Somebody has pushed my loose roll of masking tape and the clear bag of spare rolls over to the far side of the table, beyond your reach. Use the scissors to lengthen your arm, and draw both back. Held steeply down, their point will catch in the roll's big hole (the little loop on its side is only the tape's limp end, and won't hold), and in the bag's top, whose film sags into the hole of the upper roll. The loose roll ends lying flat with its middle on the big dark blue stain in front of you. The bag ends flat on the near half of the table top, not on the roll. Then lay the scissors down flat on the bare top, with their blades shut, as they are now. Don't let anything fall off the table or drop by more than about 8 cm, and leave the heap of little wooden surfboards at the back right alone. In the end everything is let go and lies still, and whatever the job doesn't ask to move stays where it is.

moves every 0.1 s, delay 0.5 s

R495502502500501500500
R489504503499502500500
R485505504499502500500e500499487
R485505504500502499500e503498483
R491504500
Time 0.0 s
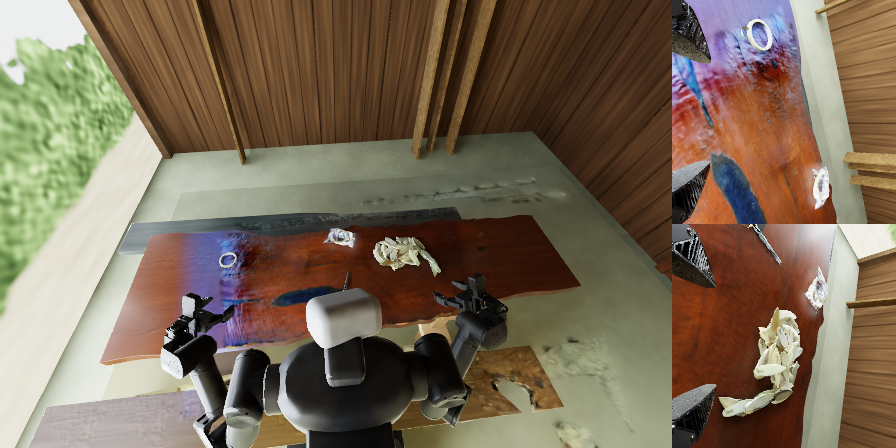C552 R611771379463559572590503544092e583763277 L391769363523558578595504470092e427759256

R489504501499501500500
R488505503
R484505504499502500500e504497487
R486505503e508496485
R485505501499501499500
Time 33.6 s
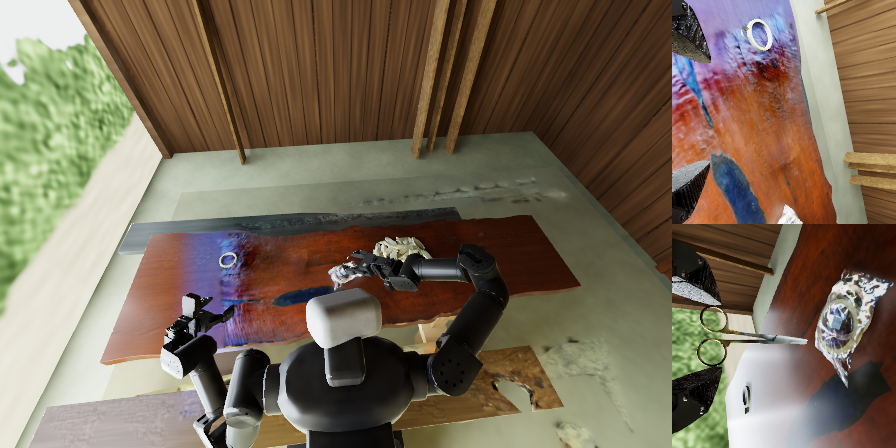C552 R513775414434557549445507417063e611685341 L391769363523558578595504470092e427759256

R502508508496487494490e478507511
R504507507496489494490e480507510
R505506505496490494490e481507509
R505504503496492494490e483507507
R505503501496493495490e485506506
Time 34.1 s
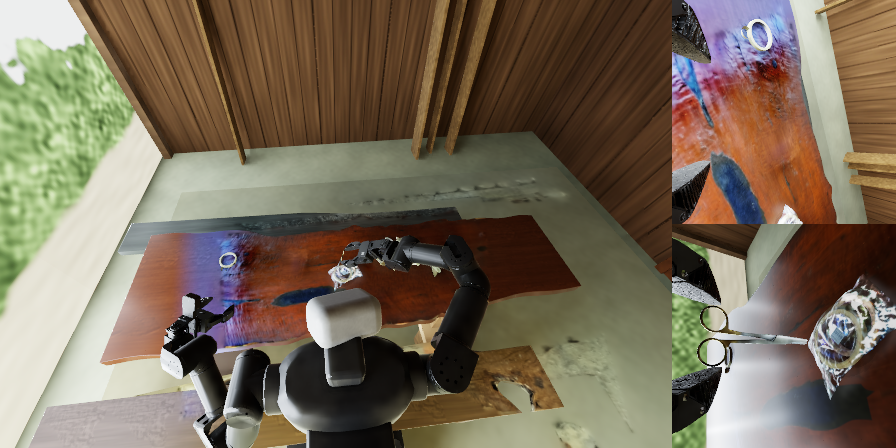C552 R509779421428565525474509404063e600688348 L391769363523558578595504470092e427759256

R503502500496494497490e486505505
R503503501497496497490e490505504
R503503500498498498490e494503502
Re498501501
R500502498
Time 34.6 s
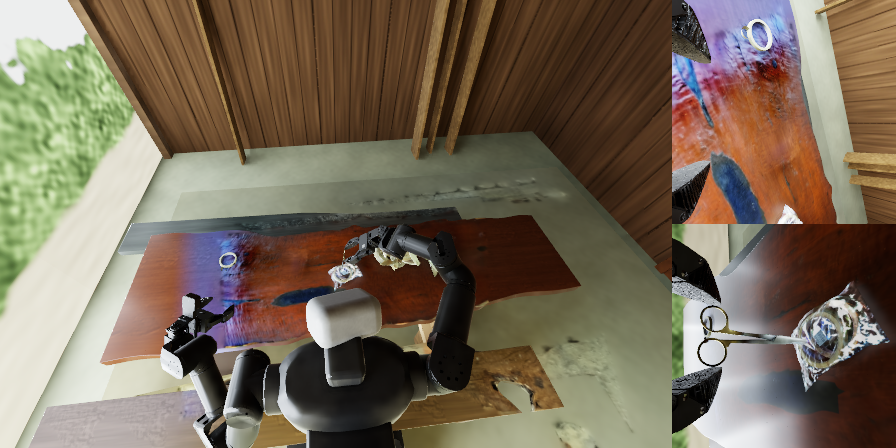C552 R511781423433574507494503400063e591690352 L391769363523558578595504470092e427759256

R499502499
hold
R500501499
hold
hold
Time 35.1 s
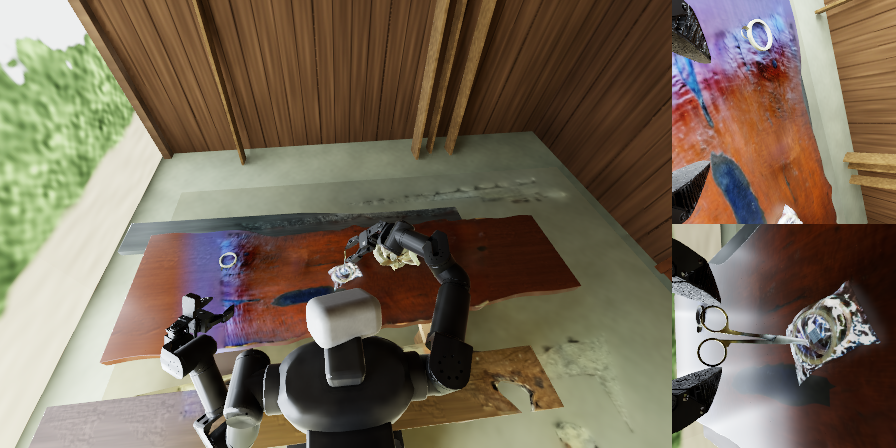C552 R513781424435576501499500400063e587692353 L391769363523558578595504470092e427759256

hold
R501502500
R501503500
R500504500
R500503500
R500503500
R501503501
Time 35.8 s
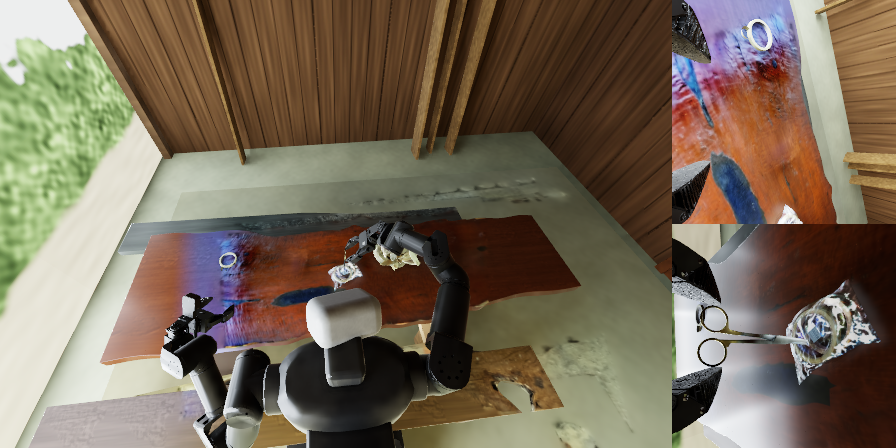C552 R512781423435576501499500400063e587692353 L391769363523558578595504470092e427759256

R501504501
R501504501
R500504500
R499504500
R499504500
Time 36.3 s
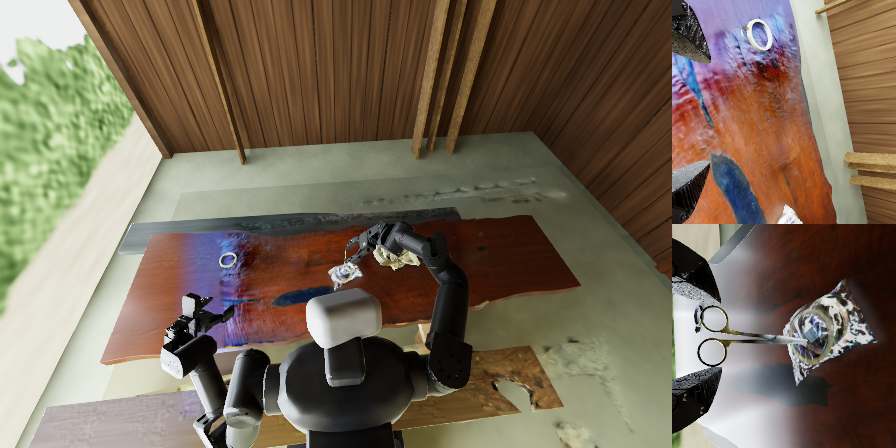C552 R513783424435576501499500400063e587693353 L391769363523558578595504470092e427759256

R500504500
R500504500
R500504499
R499504499
R499504500
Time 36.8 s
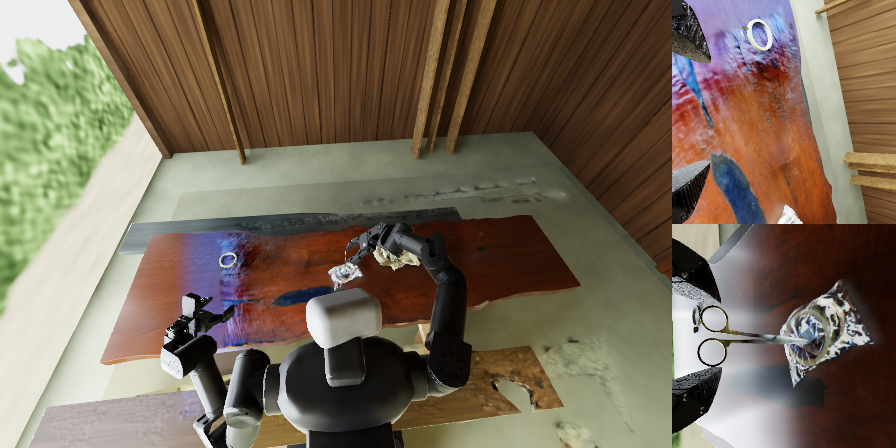C552 R513785424435576501499500400063e586695353 L391769363523558578595504470092e427759256

R499504500
R500504500
R500504501
R500500500
R500500500
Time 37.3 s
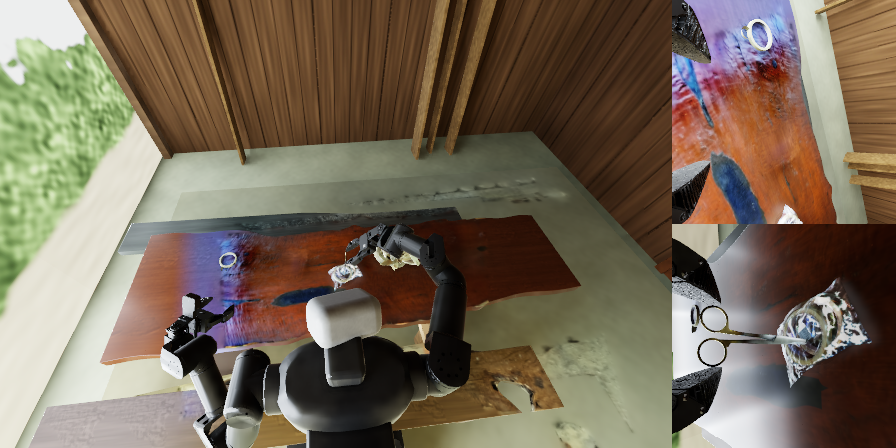C552 R513787424435576500499500400063e586696353 L391769363523558578595504470092e427759256

hold
hold
hold
R502499496
R503498492
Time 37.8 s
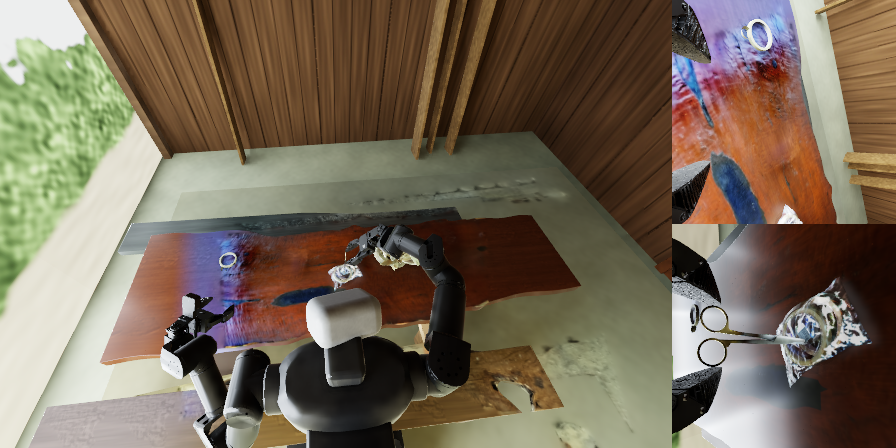C552 R513788424435576500499500400063e585697353 L391769363523558578595504470092e427759256

R505499488
R505499487
R505499487
R505499486
R505499488
R505499488
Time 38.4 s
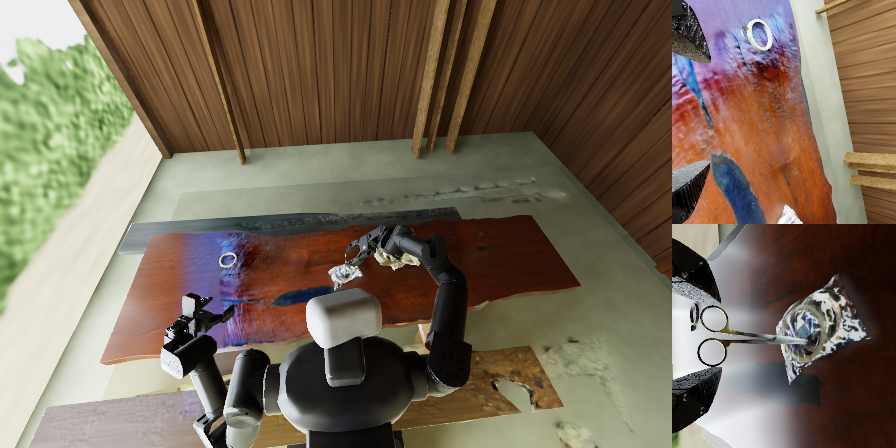C552 R514787422435576501499500400063e588695353 L391769363523558578595504470092e427759256

R505499487
R505499486
R505499486
R504499488
R504499488
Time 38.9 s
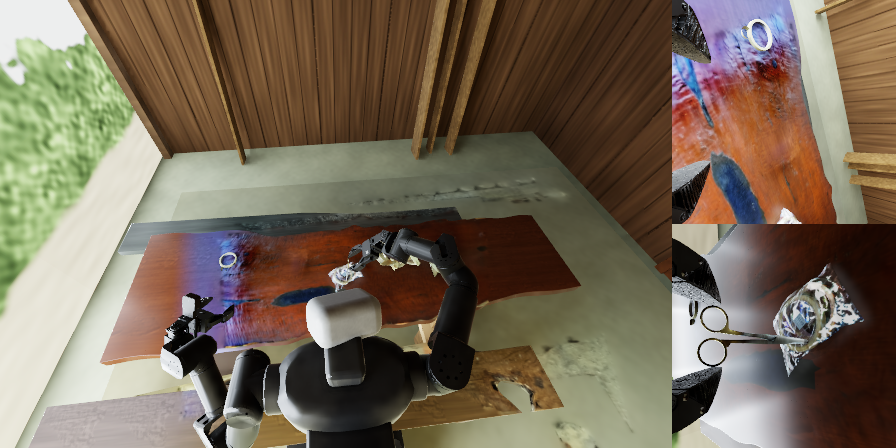C552 R516787415435576501499500400063e594692350 L391769363523558578595504470092e427759256

R505499488
R505499487
R505499486
R504499488
R505499489
